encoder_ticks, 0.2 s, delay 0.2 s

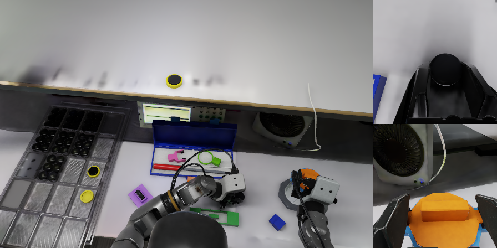R joints 1 -35 -33 -35 53 53 -17, 309 -317 147, 93 -25 -27, -26 -97 0, 67. L joints -53 8 -46 12 -17 50 -33, 284 -136 10, 14 -75 -64, -98 -19 1, 28. Camera -23 10 820, 57 5 -82, 10 -99 1
2060,1649,1669,1646,2647,2646,1859,67,1443,2136,1520,2187,1849,2616,1670,28

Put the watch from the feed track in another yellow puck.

2101,1534,1476,1579,2850,2815,1892,68,1456,2228,1619,1987,1808,2773,1684,0
